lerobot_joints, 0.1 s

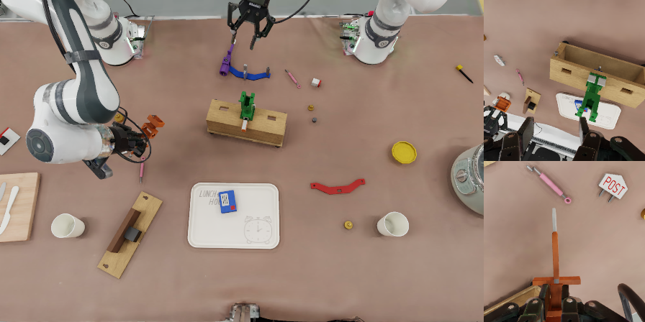R joints 32 17 -19 -109 27 101 47, 473 -311 190, -43 27 -86, -67 -73 11, 14. L joints -58 -13 -16 -138 50 146 66, 226 4 319, 58 -32 -75, 7 94 -34, 52. Camera 852 20 1050, -33 -2 -94, -1 100 -2
{"right_j1.pos": 31.6, "right_j2.pos": 16.7, "right_j3.pos": -19.5, "right_j4.pos": -109.3, "right_j5.pos": 27.0, "right_j6.pos": 101.2, "right_j7.pos": 46.9, "right_grip.pos": 17, "left_j1.pos": -58.4, "left_j2.pos": -13.4, "left_j3.pos": -16.2, "left_j4.pos": -137.8, "left_j5.pos": 49.8, "left_j6.pos": 145.9, "left_j7.pos": 66.1, "left_grip.pos": 61}

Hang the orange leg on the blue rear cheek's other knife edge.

{"right_j1.pos": 33.9, "right_j2.pos": 10.0, "right_j3.pos": -18.5, "right_j4.pos": -114.5, "right_j5.pos": 35.9, "right_j6.pos": 101.8, "right_j7.pos": 62.8, "right_grip.pos": 0, "left_j1.pos": -57.8, "left_j2.pos": -22.0, "left_j3.pos": -10.7, "left_j4.pos": -139.8, "left_j5.pos": 44.9, "left_j6.pos": 148.2, "left_j7.pos": 71.0, "left_grip.pos": 61}
